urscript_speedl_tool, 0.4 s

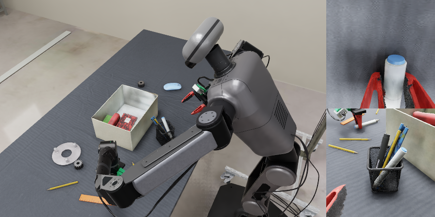R 129 953 1013, -83 37 -42, -46 0 89, 89. L -215 1114 696, 0 100 -1, -48 0 -88, 16. Camera 1127, 0 69 72, 100 0 0

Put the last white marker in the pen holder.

speedl(in_tool([0.000, 0.000, 0.000, 0.00, 0.00, 0.00]), a=5) # right
rq_move(0) # right
speedl(in_tool([0.009, -0.059, -0.135, 0.18, -0.01, -0.29]), a=5) # left
rq_move(255) # left
